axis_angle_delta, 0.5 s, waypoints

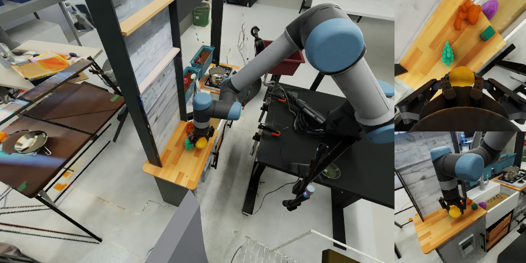R 606 303 79, 1 0 -100, -67 -75 0, 54. Camera 382 838 884, 26 -57 -78, -91 -42 0

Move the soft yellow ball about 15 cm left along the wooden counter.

position: -0.6 5.7 -0.4; rotation: -0.28 0.96 0.04 0.3; gripper: 1.4
